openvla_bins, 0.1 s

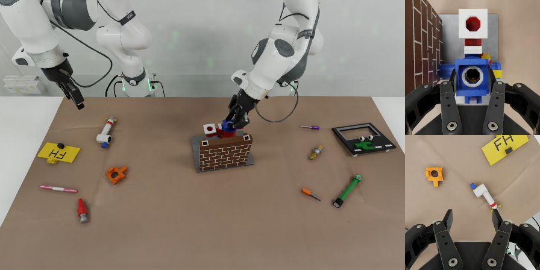R -427 -112 809, -2 60 80, -72 -57 41, 66. L 109 -45 937, -38 61 69, -16 -78 60, 46. Camera 876, 1 -60 -80

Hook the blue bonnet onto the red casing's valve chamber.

128 128 128 128 128 128 191 128 128 128 128 128 128 176
